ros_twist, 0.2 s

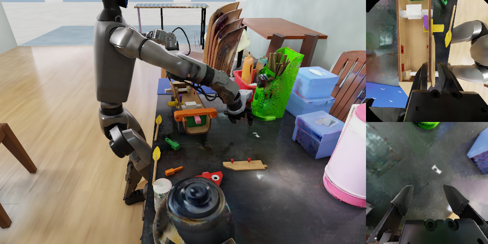R 361 -318 60, 50 6 -86, 47 -86 21, 60. L 202 -4 146, -9 -45 -89, -97 24 -1, 18. Camera -124 -886 519, 33 78 -54, 92 -39 0

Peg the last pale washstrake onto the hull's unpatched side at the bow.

right_twist: {linear: {x: -0.040, y: -0.079, z: -0.032}, angular: {x: 0.19, y: -0.26, z: -0.44}}
right_gripper: {position: 0.060}
left_twist: {linear: {x: 0.112, y: 0.065, z: 0.040}, angular: {x: -0.29, y: 0.16, z: 0.38}}
left_gripper: {position: 0.019}
